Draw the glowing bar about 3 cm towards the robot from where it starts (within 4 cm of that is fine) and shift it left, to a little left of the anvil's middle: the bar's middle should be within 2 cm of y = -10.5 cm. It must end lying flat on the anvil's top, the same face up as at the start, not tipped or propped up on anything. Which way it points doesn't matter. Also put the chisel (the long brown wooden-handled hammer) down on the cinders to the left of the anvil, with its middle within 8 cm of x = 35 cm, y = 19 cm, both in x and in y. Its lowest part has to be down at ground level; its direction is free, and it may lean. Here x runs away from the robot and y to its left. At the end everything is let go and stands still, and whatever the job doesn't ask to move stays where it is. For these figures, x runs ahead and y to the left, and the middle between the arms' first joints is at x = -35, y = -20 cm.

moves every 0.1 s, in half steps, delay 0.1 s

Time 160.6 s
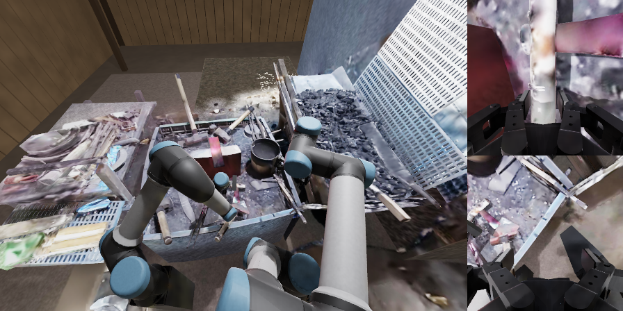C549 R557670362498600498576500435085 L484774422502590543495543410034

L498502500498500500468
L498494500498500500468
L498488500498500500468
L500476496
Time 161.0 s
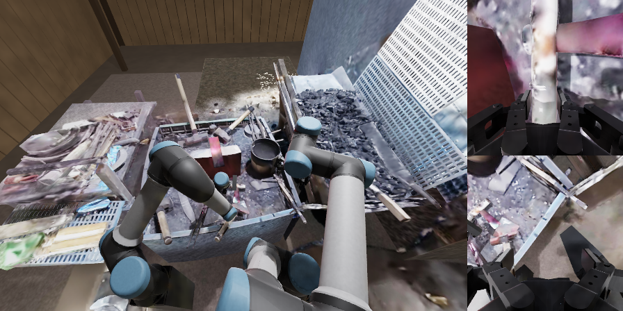C549 R557670362498600498576500435085 L484774422502591542495542410032

L499466492502498500490
L499456488
L501450486
L503456488
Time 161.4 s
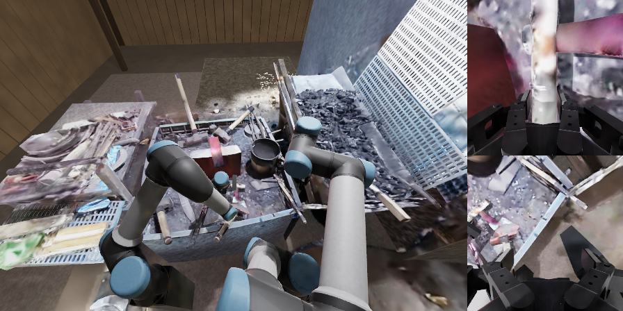C549 R557670362498600498576500435085 L483772421502591542495542409032

L503454486504500500490
L504454483
L504452479506500499490
L504450478506500499490
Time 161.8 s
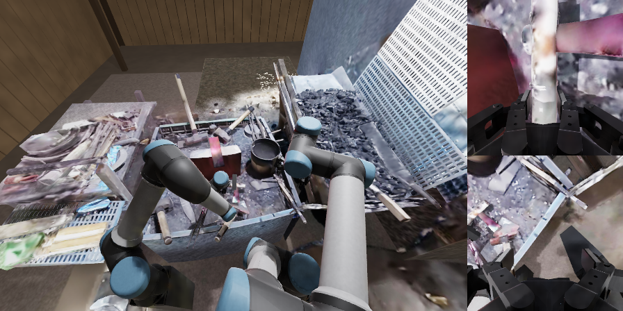C549 R557670362498600498576500435085 L483768419501590543495543410032

L504450476506500497490
L504458481
L503468488
L503478494
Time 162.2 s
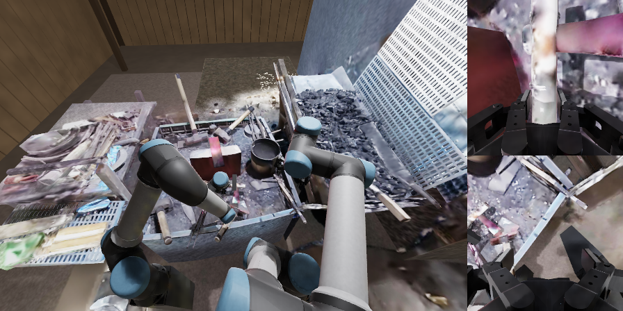C549 R557670362498600498576500435085 L483763416502590544495544410032

L504484498
L504486500
L504488502
L504490502
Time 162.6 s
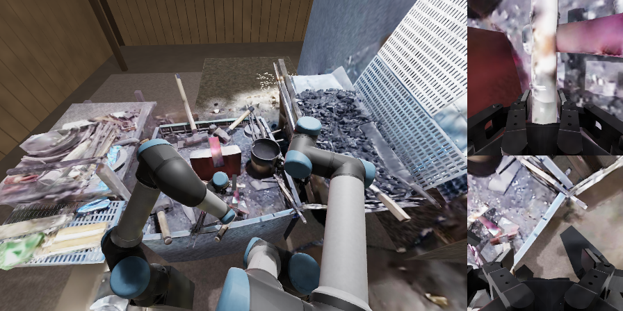C549 R557670362498600498576500435085 L483762415502590544496545411032

L502492502
L502496502
hold
hold
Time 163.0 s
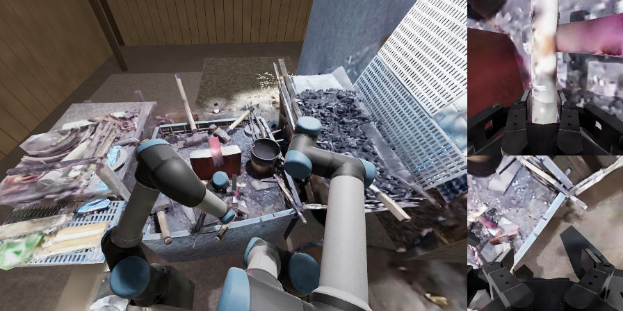C549 R557670362498600498576500435085 L484760415503589545496545411032

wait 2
L492500501
L476496502498506502490
L448490503494512503490
L414482503492520505490
L381474500490528505490
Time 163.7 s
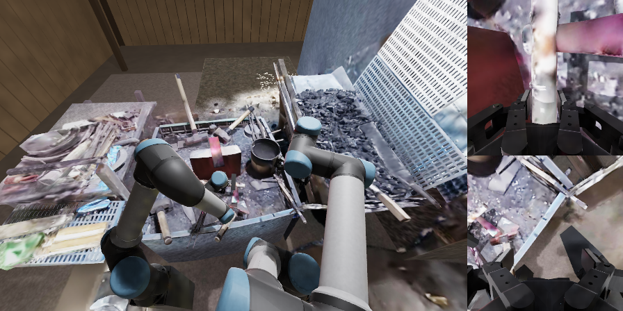C549 R557670362498600498576500435085 L481760415503589545494545411032

L353466495488534505490
L332460487488540503490
L319454478490546501490
L312448467492548499490
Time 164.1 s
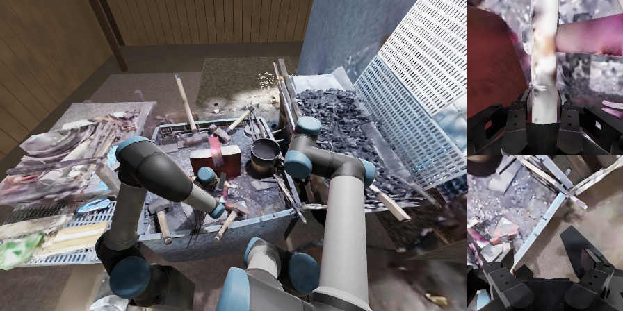C549 R557670362498600498576500435085 L466756415507591540481540410032

L313446457496550498490
L320444448500550496490
L333446443502548496490
L351450439506546495490
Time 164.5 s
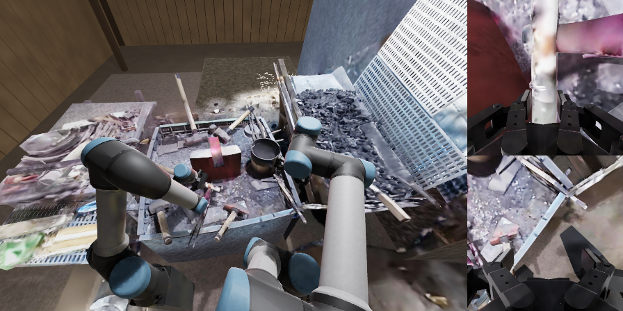C549 R557670362498600498576500435085 L444750411515592535463538415032

L371454441506540495490
L396462448508534495490
L425472459506524495490
L451482473504516498490
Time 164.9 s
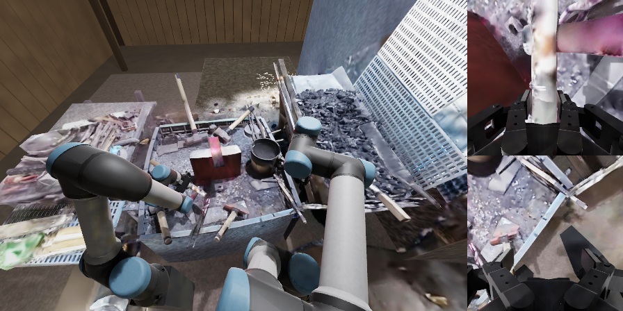C549 R557670362498600498576500435085 L428744404523591534450541424032

L472490483502508498490
L485494489
L491498495
L496500496
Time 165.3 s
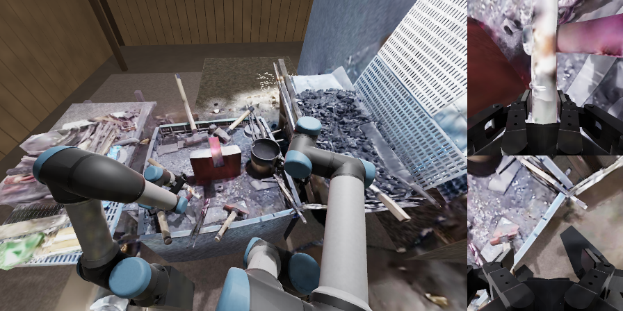C549 R557670362498600498576500435085 L423743402525591534446542427032

L498500498
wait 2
L499504506500502502490
L494514525498508504490
L489526551497518506490
L480544584495528509490
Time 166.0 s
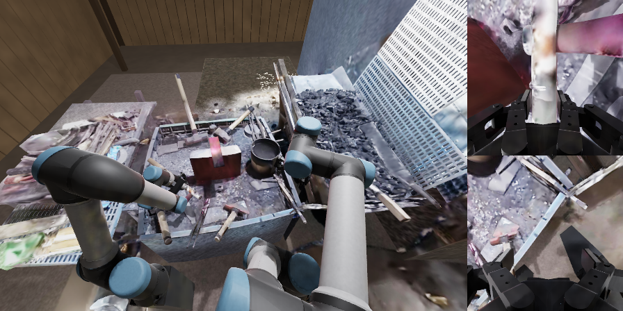C549 R557670362498600498576500435085 L423743402525591534445542427032

L467560614495540509490
L454576639493548509490
L439588653493554509490
L426596658493558507490
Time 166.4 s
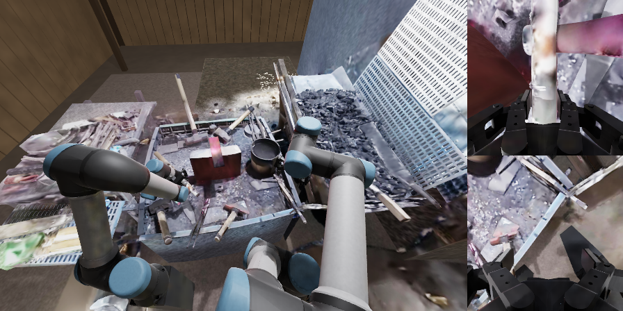C549 R557670362498600498576500435085 L419749414526592528434538435032

L415600653494558505490
L410600642496556502490
L410592624498550498490
L420580599498542498490
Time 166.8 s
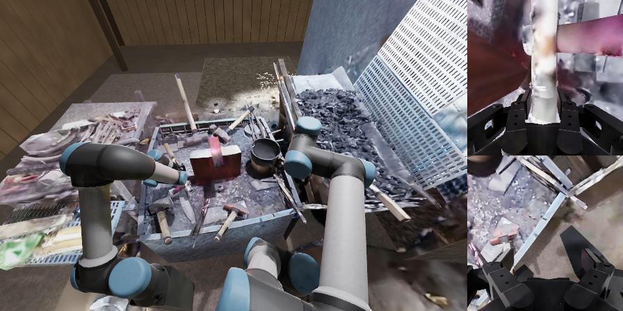C549 R557670362498600498576500435085 L410760433530594519420535452032

L437562573500532498490
L459542546500520498490
L477528527500512498490
L489516513
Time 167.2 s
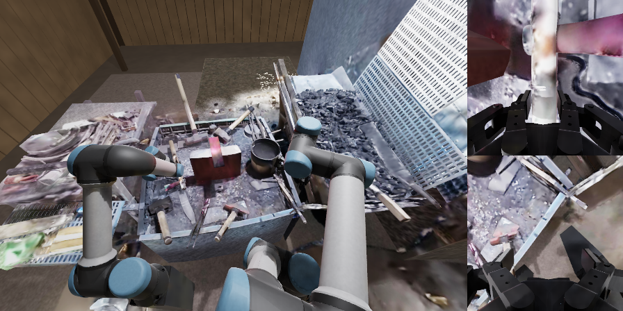C549 R557670362498600498576500435085 L402767442533593514414536464032

L495510507
L498508504
L500506502
L500506502
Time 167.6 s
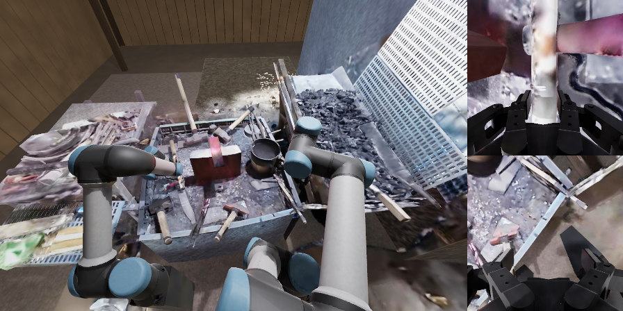C549 R557670362498600498576500435085 L401769443534593513413536466032

hold
hold
hold
hold
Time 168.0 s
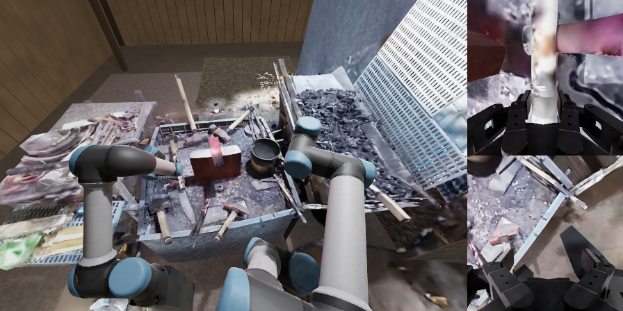C549 R557670362498600498576500435085 L401769444534593513413536466032

hold
L500508500
L500520500
L502524500
L502524500
L500518500
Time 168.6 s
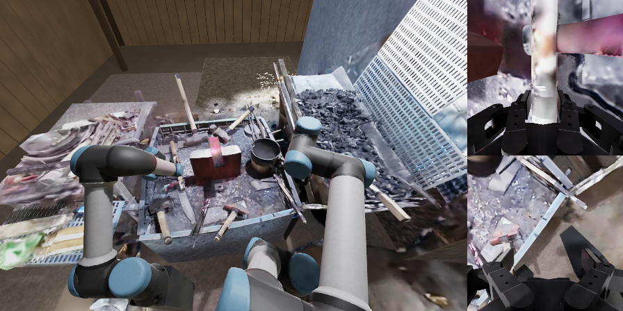C549 R557670362498600498576500435085 L401771443534593513413536466032

L500512500
L500508502500500500516
L500504502500500500516
L500500502500500500516
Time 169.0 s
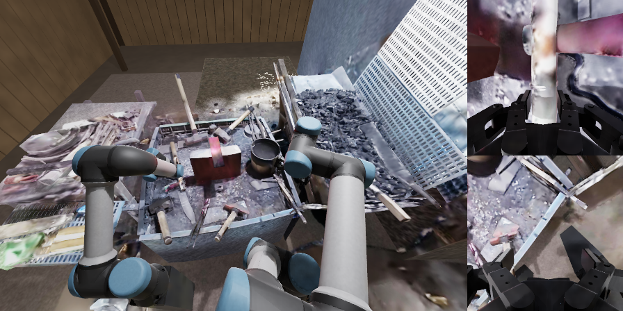C549 R557670362498600498576500435085 L401773443534593513413536466032

L500500502500500500516
L498490498500500500524
L494482497500500500510
L489472495500500500537
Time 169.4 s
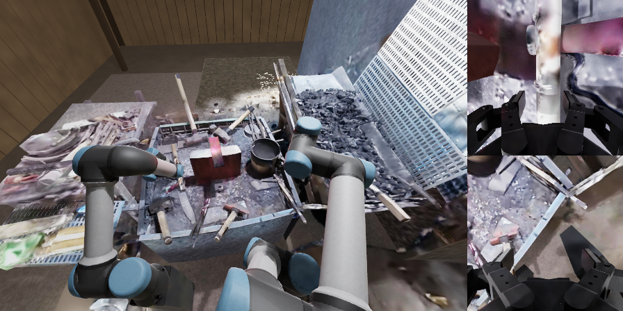C549 R557670362498600498576500435085 L401773444534593513413536466048

L487462493500500500537
L485456491500500500533
L483454490500500500529
L483452490500500500521
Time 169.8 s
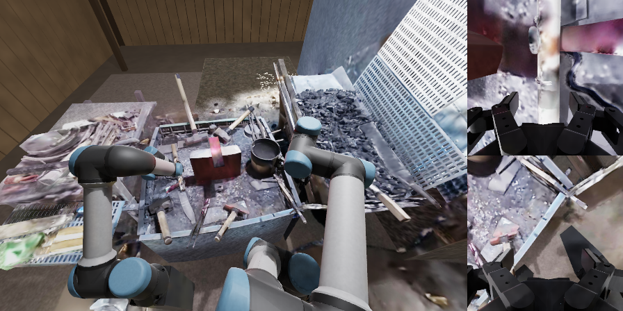C549 R557670362498600498576500435085 L399769443534593513413536466072

L483452490500500500505
L483452490
L483450490
L481450490
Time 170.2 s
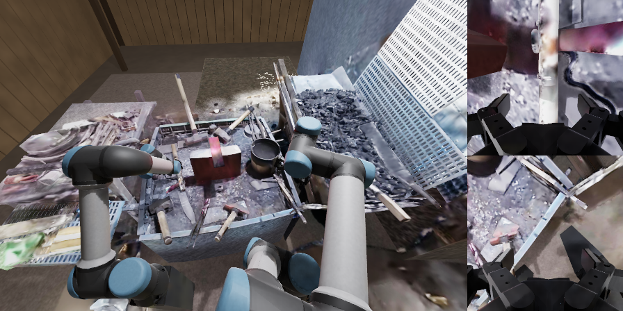C549 R557670362498600498576500435085 L397764443534593513413536466085

L481450490
L485462489
L489474491
L493484493
